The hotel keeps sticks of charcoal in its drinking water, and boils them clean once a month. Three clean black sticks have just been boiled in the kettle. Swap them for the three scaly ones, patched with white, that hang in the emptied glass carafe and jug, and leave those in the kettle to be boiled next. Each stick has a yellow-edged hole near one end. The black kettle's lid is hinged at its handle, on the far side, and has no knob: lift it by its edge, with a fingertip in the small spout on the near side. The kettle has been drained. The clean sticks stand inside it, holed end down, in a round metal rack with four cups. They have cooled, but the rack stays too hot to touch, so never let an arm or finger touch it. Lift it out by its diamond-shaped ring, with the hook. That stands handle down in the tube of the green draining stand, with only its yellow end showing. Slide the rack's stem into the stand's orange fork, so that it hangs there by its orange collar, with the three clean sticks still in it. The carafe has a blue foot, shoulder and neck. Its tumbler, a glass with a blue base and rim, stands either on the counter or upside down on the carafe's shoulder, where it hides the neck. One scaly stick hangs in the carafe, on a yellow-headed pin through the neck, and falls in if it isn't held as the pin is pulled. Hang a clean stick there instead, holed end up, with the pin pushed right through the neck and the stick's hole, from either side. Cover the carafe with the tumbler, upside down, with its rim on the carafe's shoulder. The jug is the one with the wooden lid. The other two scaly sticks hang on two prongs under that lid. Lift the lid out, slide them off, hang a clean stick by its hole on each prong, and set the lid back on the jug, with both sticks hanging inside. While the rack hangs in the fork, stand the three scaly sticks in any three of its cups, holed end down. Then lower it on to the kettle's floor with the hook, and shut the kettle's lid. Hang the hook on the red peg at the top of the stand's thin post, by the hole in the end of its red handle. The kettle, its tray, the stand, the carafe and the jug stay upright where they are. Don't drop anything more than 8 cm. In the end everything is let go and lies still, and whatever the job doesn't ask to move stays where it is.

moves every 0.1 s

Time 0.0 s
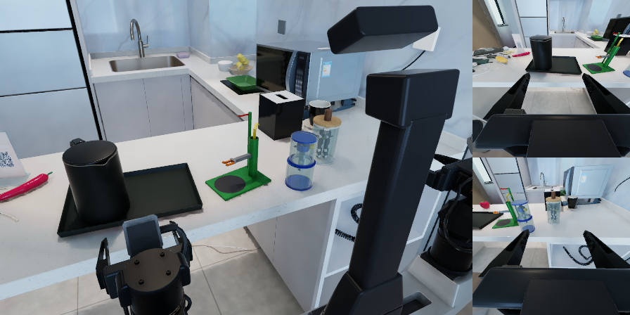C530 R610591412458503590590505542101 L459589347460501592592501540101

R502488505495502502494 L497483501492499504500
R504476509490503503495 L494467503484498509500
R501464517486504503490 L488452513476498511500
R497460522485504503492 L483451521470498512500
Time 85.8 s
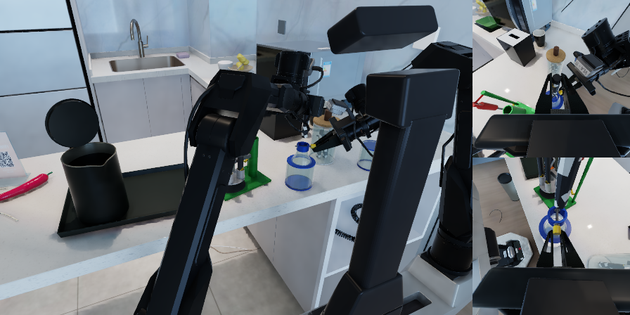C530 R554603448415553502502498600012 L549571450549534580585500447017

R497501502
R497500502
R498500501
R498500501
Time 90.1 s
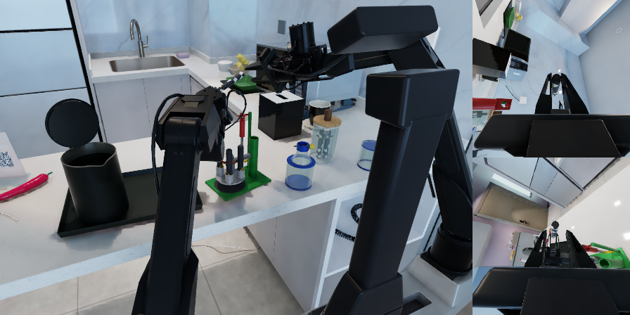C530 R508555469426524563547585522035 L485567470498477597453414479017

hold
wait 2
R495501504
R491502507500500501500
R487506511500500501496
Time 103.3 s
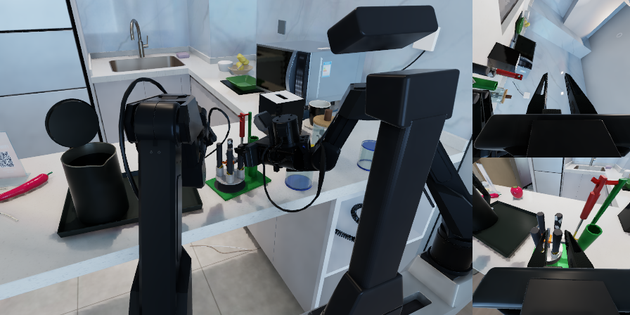C530 R501600444432521570572500570029 L476570441497485599453413485032

R500503503
R501501503
R501501503500500500470
R501501503500500500470
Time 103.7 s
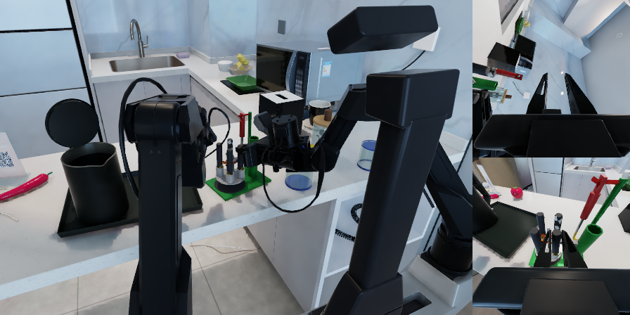C530 R501600444431520570571501570017 L476570441497485599453413485032

R501501502500500499483
R501501502500501499483
R501500502500501500483
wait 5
R499499500
R497499499
R498496499
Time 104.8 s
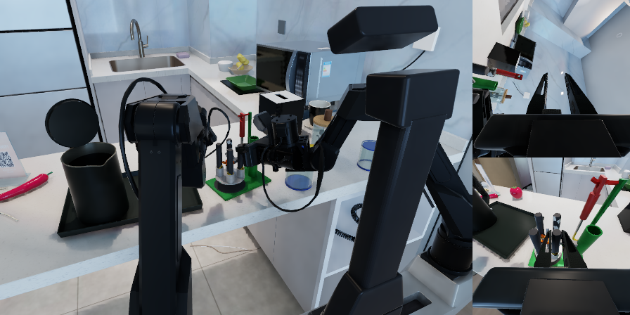C530 R501600445432521570572500570017 L476570441497485599453413485032

R498493499
R499491498
R499491498
R499489498
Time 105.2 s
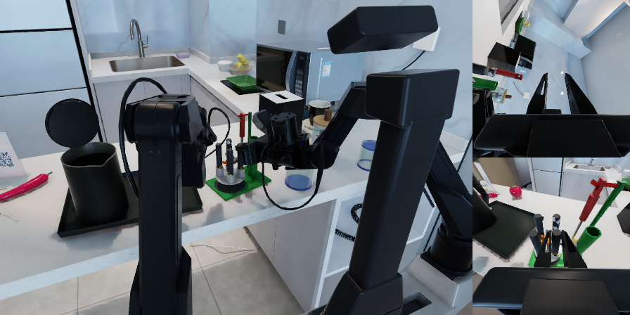C530 R501599445432522570572499570017 L476570441497485599453413485032

R499488498
R499487498
R499487498
R499487498
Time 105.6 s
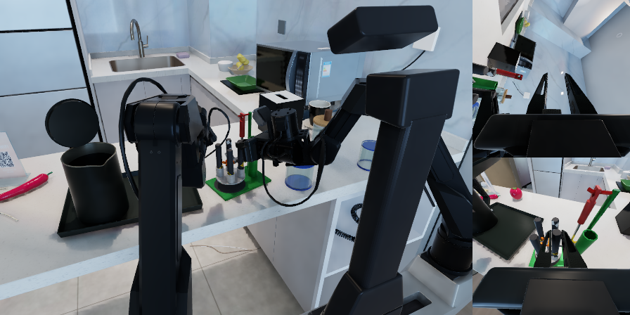C530 R501597445432522570572499569017 L476570441497485599453413485032

R499488498
R498487498
R498487498
R499487498
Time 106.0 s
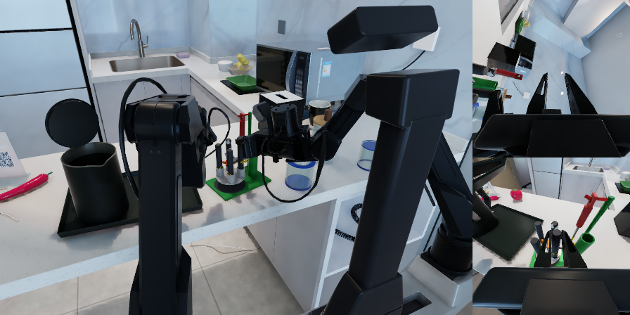C530 R501594445432522570572499569017 L476570441497485599453413485032

R499490498
R499493498
R499495498
R499495498
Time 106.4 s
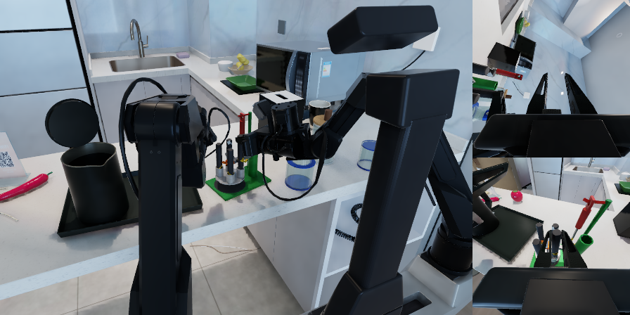C530 R501593445432522570572500569017 L476570441497485599453413485032

R499495498
R499496498
R499498498
R499499498
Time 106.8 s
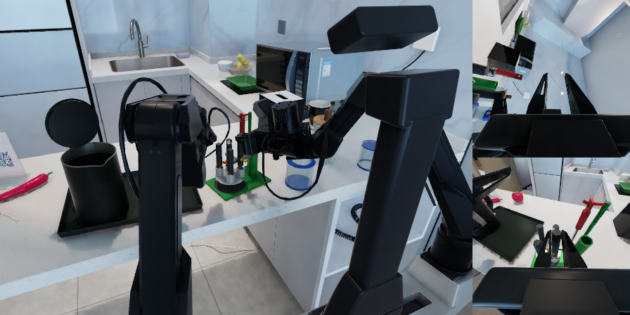C530 R501592445432521570572500569017 L476570441497485599453413485032

hold
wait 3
R501489496 L513497491498503498500
R503479492 L526495481496505496500
R503465488 L539488469496507494500
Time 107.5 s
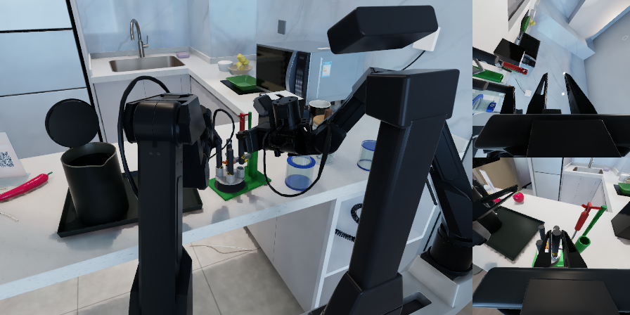C530 R501587443432522570572499569017 L481571438501491600450414492032

R504459487 L543482462497509493500
R506457495498500507490 L538483465497508492500
R507456505495501512490 L531485470497506491500
R510468526492502520490 L523489490498503491500
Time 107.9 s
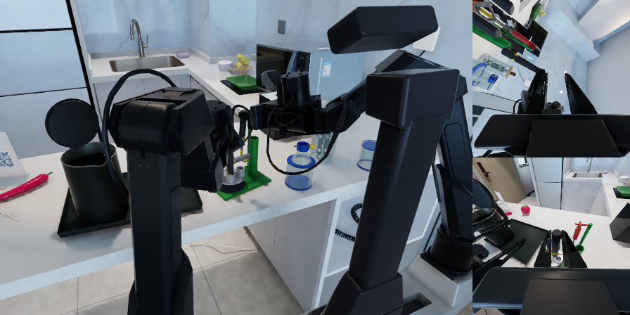C530 R503571441430516569571513569017 L494569427508497600440420503032

R511477543489503528490 L517492507500501490500
R514481548489502532490 L506500540501496490500
R513481542490500533490 L499510566501493491500
R510479529493497528490 L499520556497496496500
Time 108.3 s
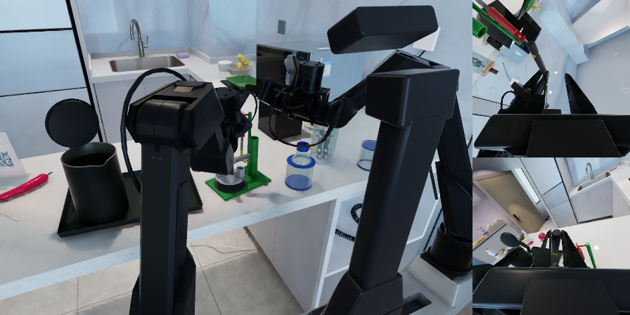C530 R507559456427493568554554564017 L496564441503492600429430496032

R508480520495496523490 L500522534495499500500
R505485512497497516490 L500513514
R503491508499498509490 L500506506
R500499504499499504490 L500505502
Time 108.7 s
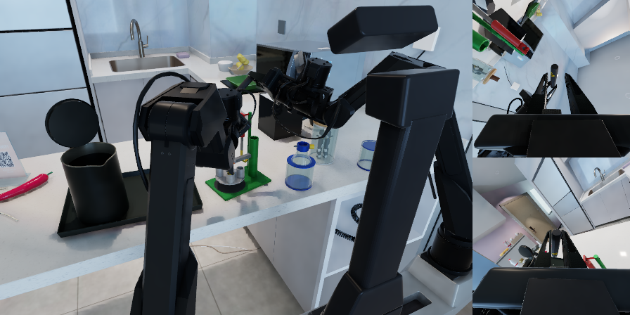C530 R509553460427480565539566564017 L495568446502495600429430498032

R500502503 L501505502
R500503502 L501505502
R500503502 L501505502
R500502502 L501505502
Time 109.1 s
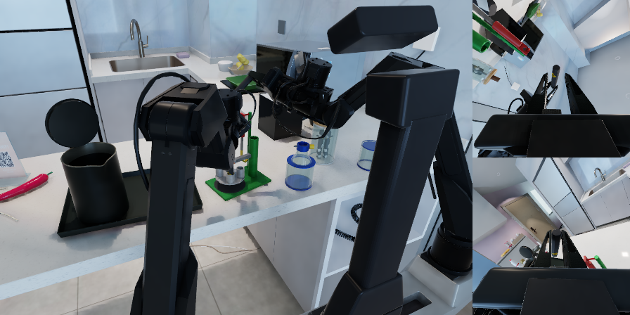C530 R509553460427479565538567564017 L495568447502495600429430498032

R500502502 L501503501
hold
hold
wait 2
L500499506500500501500
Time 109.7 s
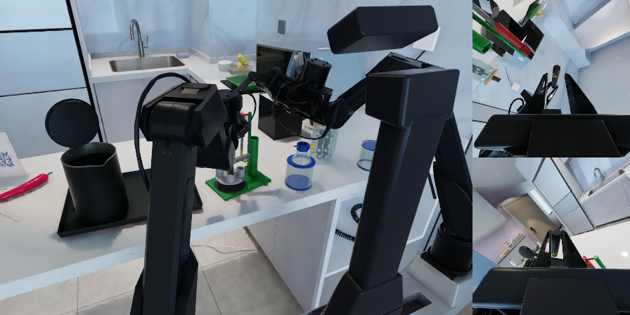C530 R509553461427480565538567564017 L496569447502495600429430498032

L500499511500500502500
L499500517500500503500
L498501520
L497502516
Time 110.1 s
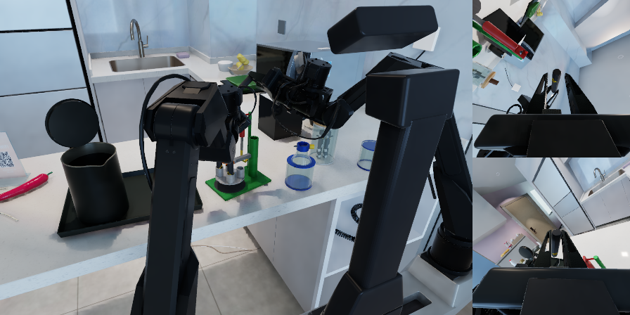C530 R509553461427480565538567564017 L496568453503495600430428498032

L498502510
L498502504
L499501501
L499501500500500501468
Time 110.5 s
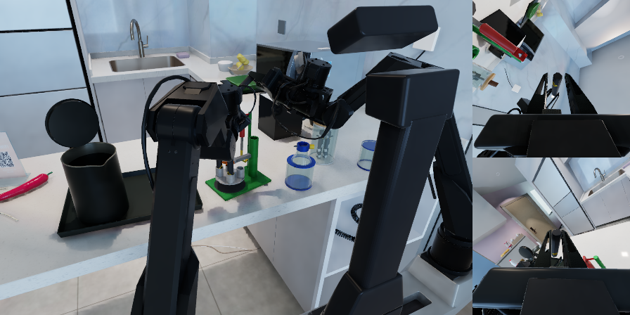C530 R509553461427480565539567564017 L496568455503495600431428498026

L499500500500500501468
L499501500500500501482
L499501500500500501485
L499501500500500501485
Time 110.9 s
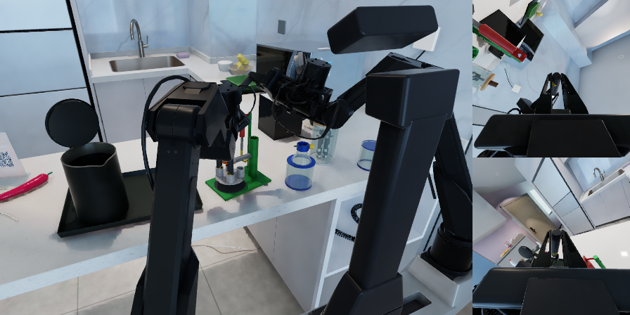C530 R509553461427480565539567564017 L495568455503495600431428498017

L499500500500500500485
L499500500
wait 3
R500500500501499500516
R500500500501499500516
R501500500500500500512
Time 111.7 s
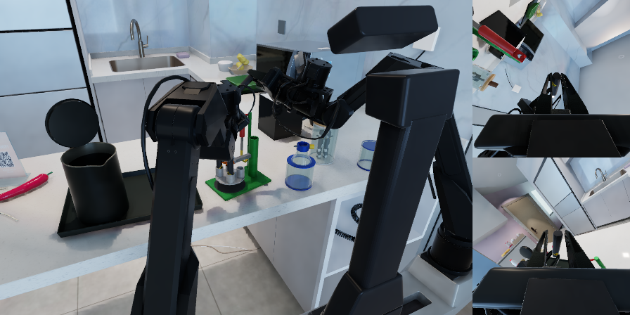C530 R509553461427479565537567564031 L495568455503495600431428498017

hold
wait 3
R508503493
R515505485
R519504482
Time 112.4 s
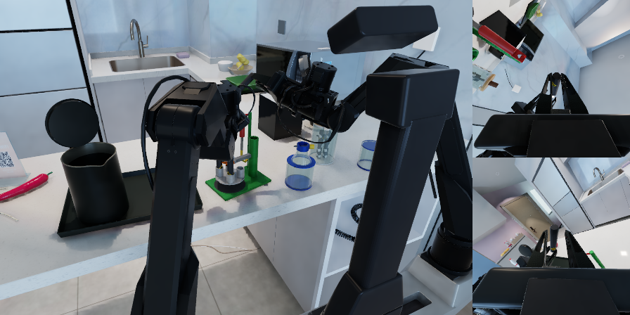C530 R512555458427480565538567564031 L495568455503495600431428498017

R517502481
R512502487
R507501491
R504500495
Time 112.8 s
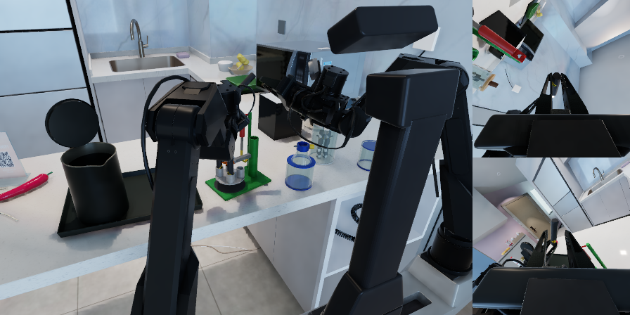C530 R517556454427480565538567564031 L495568455503495600431428498017

R501499496
R500498498
R500498498
R500499498
R500498498
R500499499
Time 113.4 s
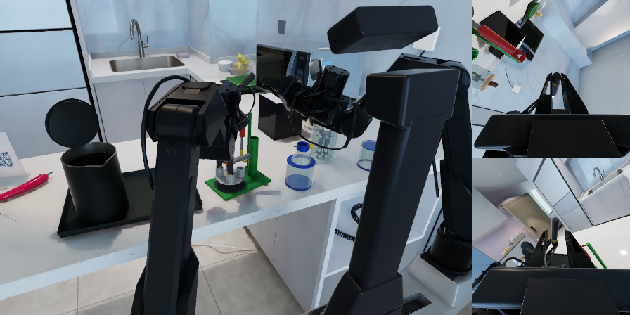C530 R517556453427480565538567564031 L495568455503495600431428498017

R500499499
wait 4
R503514510506499485500
R507528520511497470500
R521540529511495462500 L512500504499503514490
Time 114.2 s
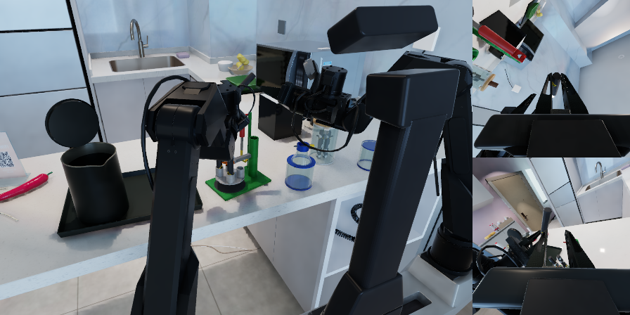C530 R518564456420495559551546573031 L495568455503496600434425499017

R530544530512492459500 L524501508498506527490
R540543523510489461500 L537501510498510536490
R544541516507486465500 L542502510498512541490
R549535506505484471500 L543503507499513542490
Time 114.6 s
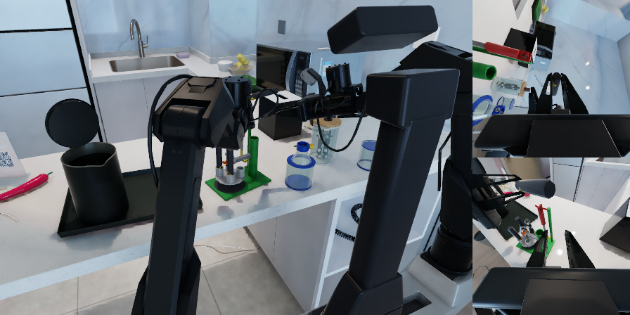C530 R532582462416533544547504588031 L508569458516504599484401506017

R552530500502482476500 L543501505501514542490
R554522490500481482500 L542501502503516542490
R554514484498481487500 L542501500504517542490
R549507477497482494496 L540501498506517541490
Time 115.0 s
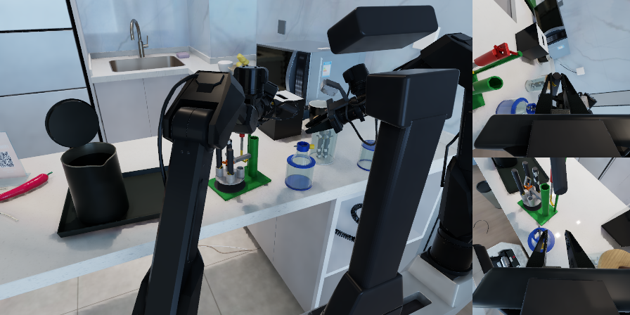C530 R552592455417553517517494598031 L523569459532514594547412498017

R543502474497483500500 L540500495507518540490
R523509481497489502500 L539500492508519539490
R505517489497495502500 L539499490510521538490
R495519494498497501500 L537499487511522537490
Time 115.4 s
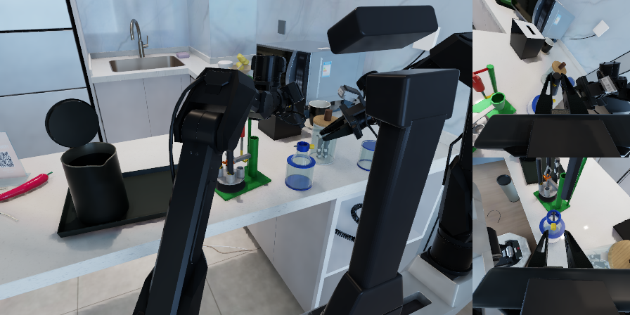C530 R560595448415552504502495600028 L537568455545524586584455469017

R493518497 L535500486512523536490
R495510500 L531507485512521531490
R498505500 L527514486511519527490
R499502500 L517518491505511515490
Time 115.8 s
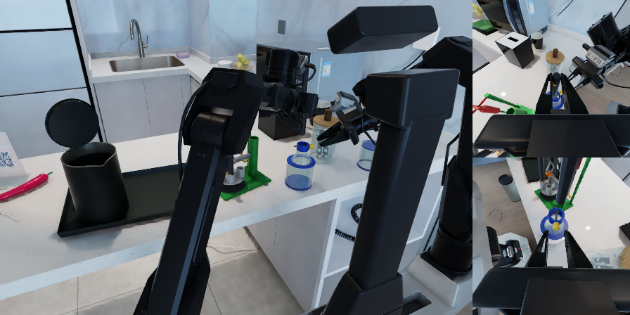C530 R558598448414552503501496600028 L547570450555532577582499442017

L508517497500503503490
L502509500
L501506500
L501502500
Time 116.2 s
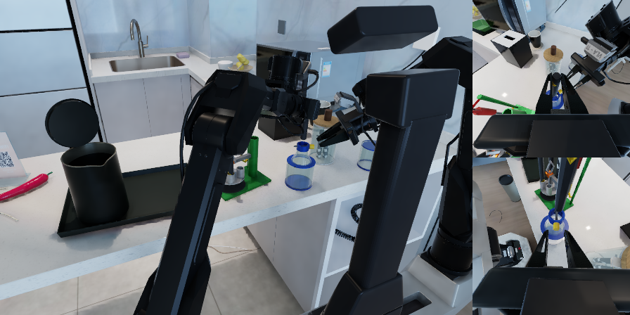C530 R558598448415552503501497600028 L548573450556533576581500441017

L501502500
L501502500
L501502500
L501502500
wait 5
R495506501 L500501499501502500490
R491512501500501499500
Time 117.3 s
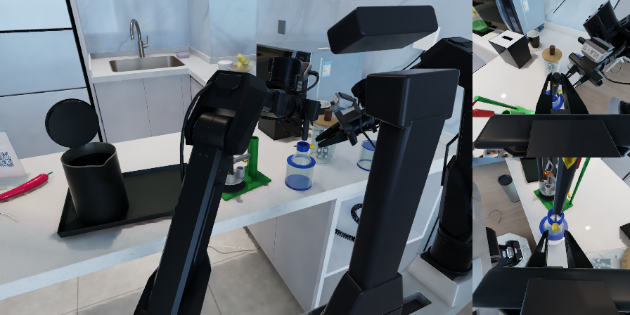C530 R557599448415552504502496600028 L549574449557532576580499440017

R489514499 L498502499501502501490
R488511499 L499501499502504500490
R493506499 L498501500
R497502499 L495499501
